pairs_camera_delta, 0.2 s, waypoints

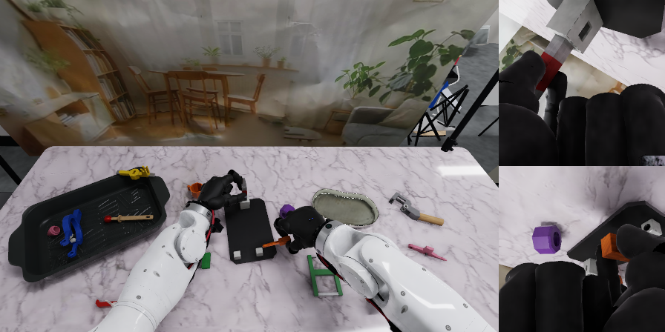R 91 191 691, -43 69 58, 21 71 -67, 13, tips -12 -137 183, 2 -159 189, -24 -135 99, -2 -129 88, 10 -129 84. L -15 72 787, 95 3 32, -21 -71 68, 12, tips -8 146 194, 3 158 182, -23 135 90, -9 132 79, 7 126 76. Camera 705, 1 -68 -73

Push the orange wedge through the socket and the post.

R: position x=+3 y=-20 z=+15 rotation rx=+0.4 ry=+0.3 rz=+1.1 grip=-13 thumb thumb_x=+0 thumb_y=+0 thumb_z=+0 index index_x=+0 index_y=+0 index_z=+0 | L: position x=+0 y=+0 z=+0 grip=-12 index index_x=+0 index_y=+1 index_z=+1
